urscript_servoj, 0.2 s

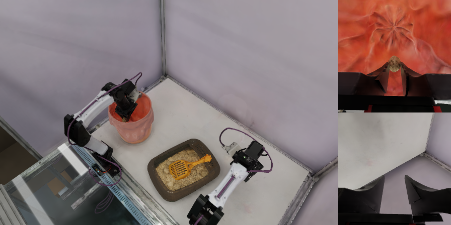R joints 1 97 95 -61 2 -78, 407 -336 215, 47 -2 -88, 87 -19 46, 51. L joints 7 72 76 -79 -1 -2, 210 338 204, 26 6 -96, 16 -99 -2, 29. Camera -155 -346 1200, 44 42 -79, 69 -72 0
servoj([0.0214, 1.6968, 1.6625, -1.0625, 0.0270, -1.3555]) # right
rq_move(105) # right
servoj([0.1300, 1.2651, 1.3320, -1.3711, -0.0247, -0.0271]) # left
rq_move(170) # left

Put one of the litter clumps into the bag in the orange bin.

rq_move(106) # right
servoj([0.1397, 1.2421, 1.1734, -1.2291, -0.0127, -0.0115]) # left
rq_move(188) # left
